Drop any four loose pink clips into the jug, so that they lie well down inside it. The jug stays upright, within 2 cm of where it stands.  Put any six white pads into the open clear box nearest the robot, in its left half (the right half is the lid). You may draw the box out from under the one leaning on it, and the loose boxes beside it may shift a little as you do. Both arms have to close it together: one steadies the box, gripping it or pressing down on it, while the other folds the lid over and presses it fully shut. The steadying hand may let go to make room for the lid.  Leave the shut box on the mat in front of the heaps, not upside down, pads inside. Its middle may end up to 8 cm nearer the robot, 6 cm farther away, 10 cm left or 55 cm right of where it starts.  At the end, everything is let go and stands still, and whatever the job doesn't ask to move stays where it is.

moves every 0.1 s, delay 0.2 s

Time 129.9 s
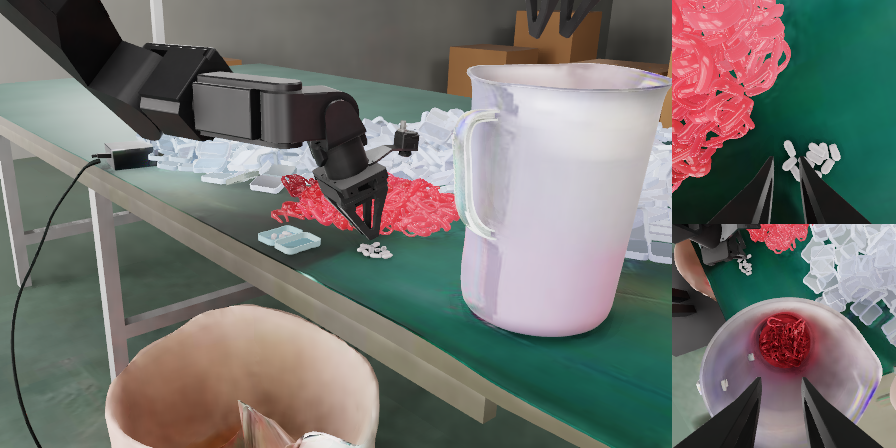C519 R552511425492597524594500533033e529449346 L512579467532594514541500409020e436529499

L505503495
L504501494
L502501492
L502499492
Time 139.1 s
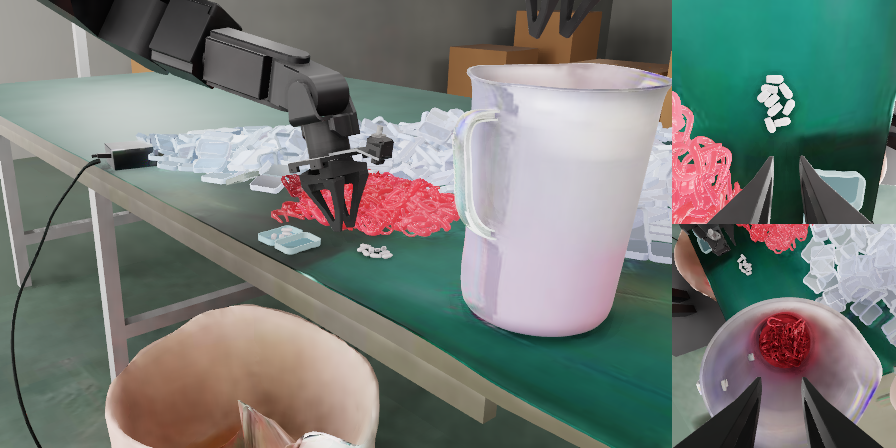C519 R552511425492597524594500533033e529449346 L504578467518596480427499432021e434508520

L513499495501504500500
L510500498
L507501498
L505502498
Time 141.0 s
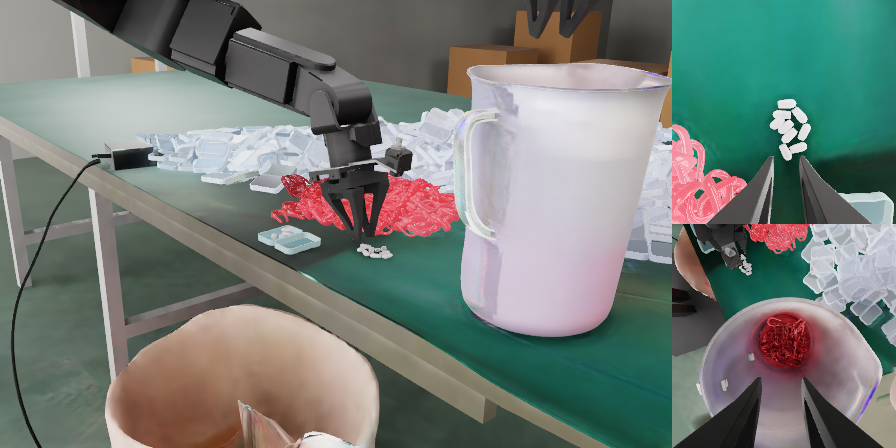C519 R552511425492597524594500533033e529449346 L509581465517596480423500437021e440507515

L499508499
L499505499
L499502498
L499501498
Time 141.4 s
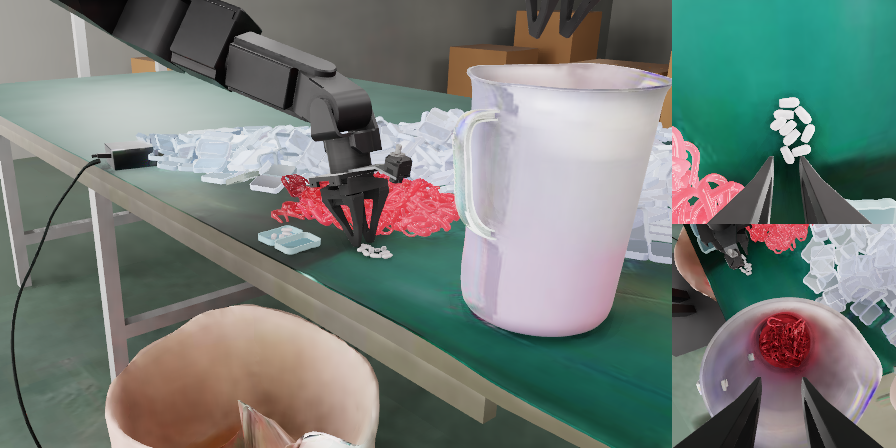C519 R552511425492597524594500533033e529449346 L509583465517596480423500437021e440507515

L499501498
L499501498
L499501498
L499501498
L499501498
L499501498
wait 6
L499500499500500500485
L499500500500500500485
L501500502500500500493
hold
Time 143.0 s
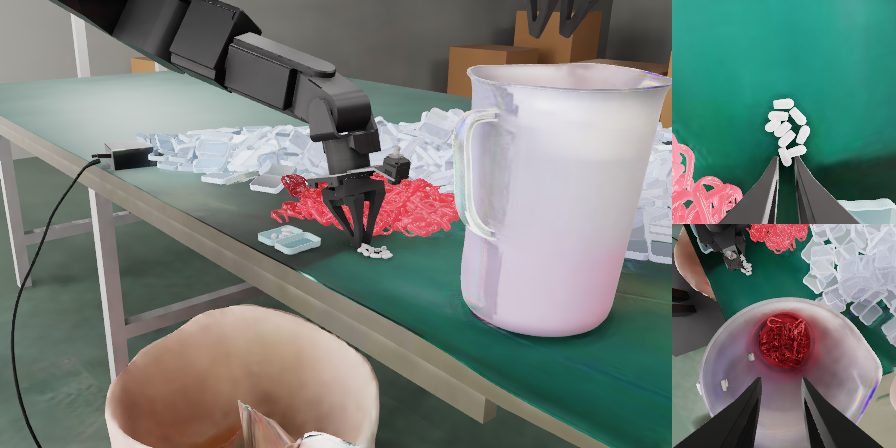C519 R552511425492597524594500533033e529449346 L509583465517596480423500437007e440508515

L501500502
hold
hold
hold
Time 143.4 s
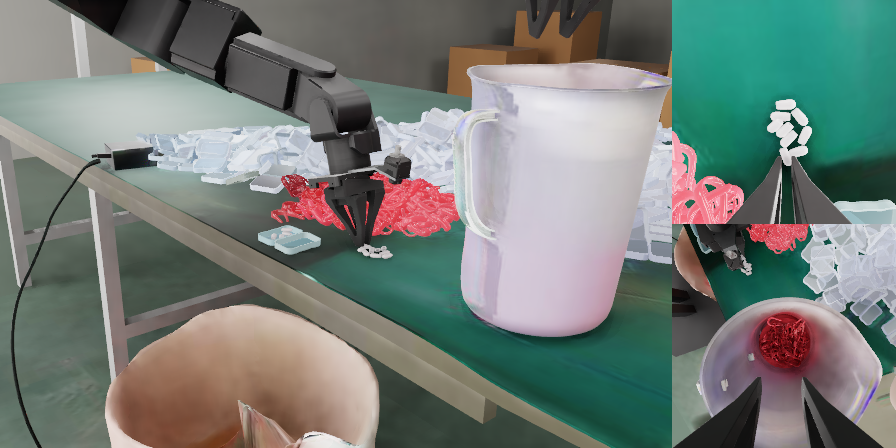C519 R552511425492597524594500533033e529449346 L509583465517596479422500437007e440508515

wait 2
L502498504
L504496507
L504492507
L504488508
L504481507
L506475508
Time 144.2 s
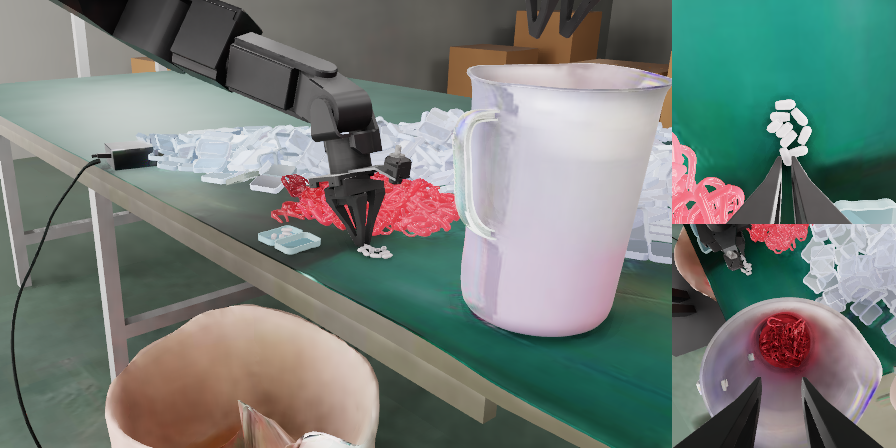C519 R552511425492597524594500533033e529449346 L508583465516597479422499437007e440507515

L492476508499498497500
L477481512498496495500
L463487515497496496500
L474494510498497498500
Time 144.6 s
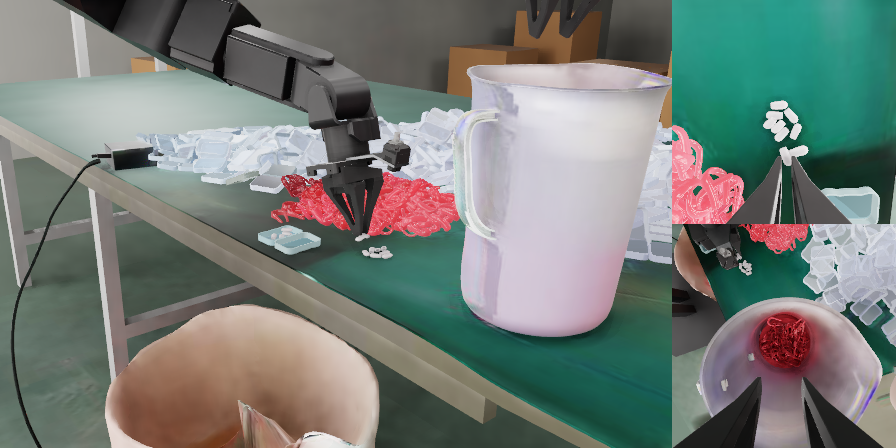C519 R552511425492597524594500533033e529449346 L505577465518596478423500436007e437507518

L476494504497498497500e471508514
L474491504497497495500
L463494508496496497500
L473497513499497498500
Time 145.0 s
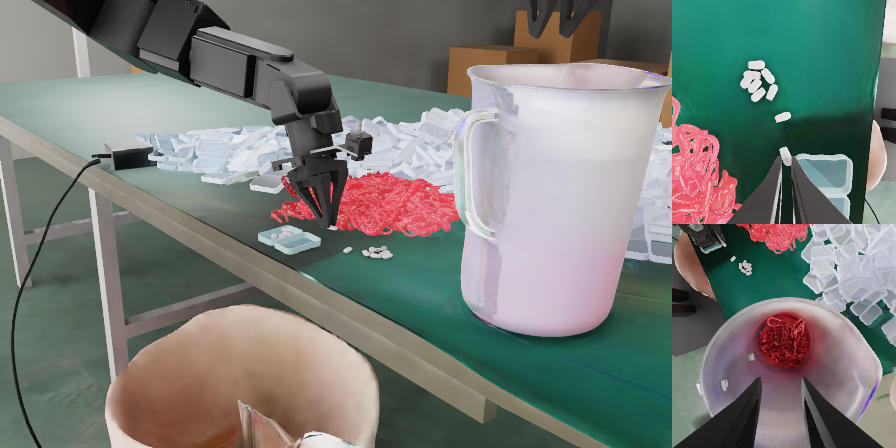C519 R552511425492597524594500533033e529449346 L494576466522594475426500433007e425509525

L481497507499499497500
L484497504498498497500
L480500506498498498500
L482501512500497498500
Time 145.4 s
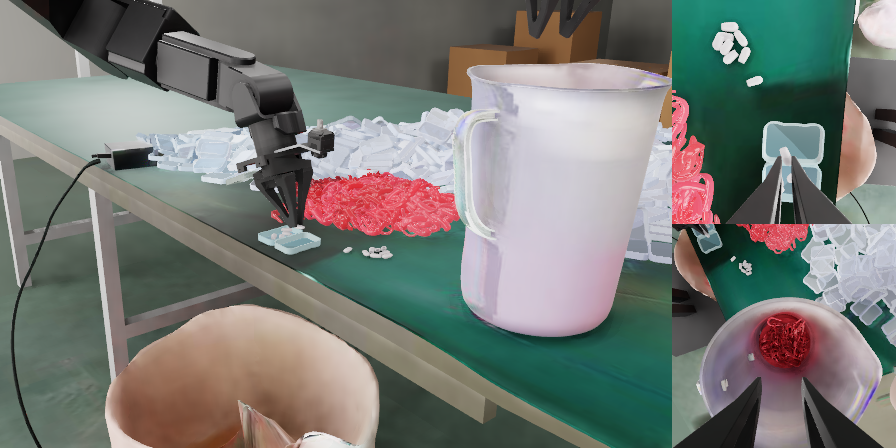C519 R552511425492597524594500533033e529449346 L484578467525593473428499431007e414512529

L488498510500497498500
L491496506
L492497507
L493497509500498498500e485501504
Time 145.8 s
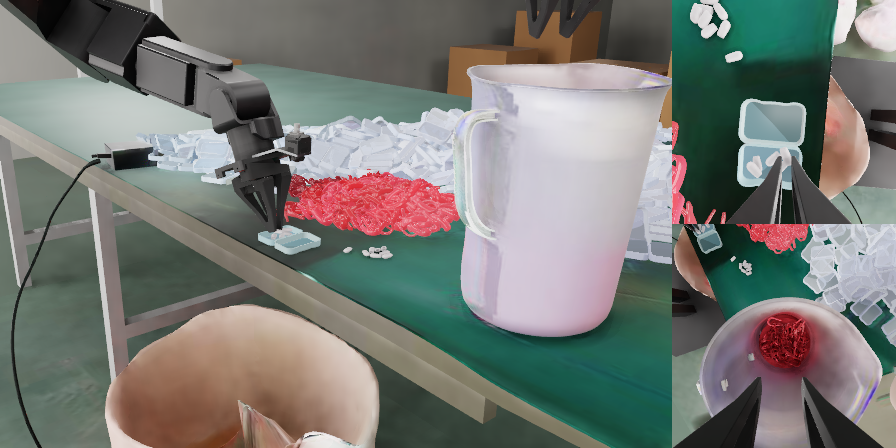C519 R552511425492597524594500533033e529449346 L478579468526592472430499429007e408514531

L495500508e488502502
L498502507
L502501508
L502500509
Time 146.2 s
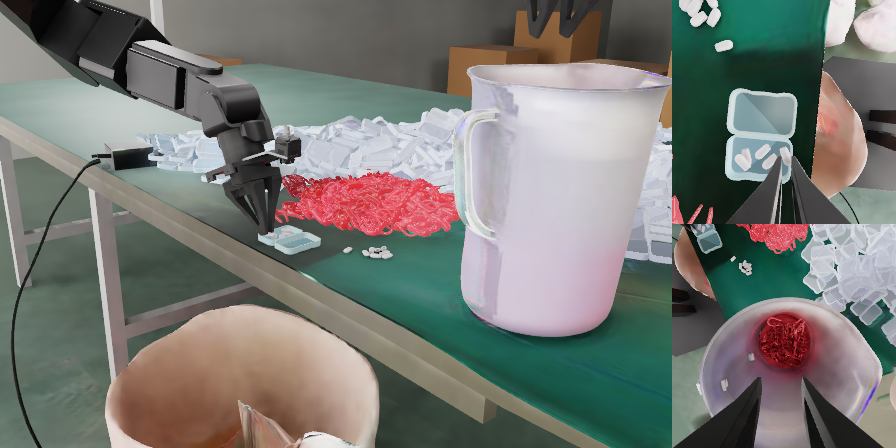C519 R552511425492597524594500533033e529449346 L476580468528592472430499428007e405515531

L501499508
L502499508
L502499509
L502499509
L502499509
L502499509
L502499509
L501499508
L501499508
L501499507
L501499507
L501499507
L500499506
L501499506
L501499505
